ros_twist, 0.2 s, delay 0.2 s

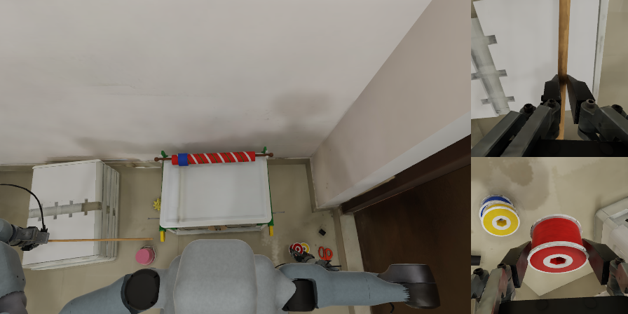R 130 -355 149, 45 21 -87, 16 94 30, 61. L 152 782 361, -1 8 -100, -100 -4 1, 10. Camera 65 -25 1568, 37 -1 -93, 0 -100 2

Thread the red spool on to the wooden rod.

right_twist: {linear: {x: -0.014, y: 0.124, z: 0.065}, angular: {x: 0.58, y: 0.10, z: 0.11}}
right_gripper: {position: 0.021}
left_twist: {linear: {x: 0.000, y: 0.000, z: 0.000}, angular: {x: 0.00, y: 0.00, z: 0.00}}
left_gripper: {position: 0.000}
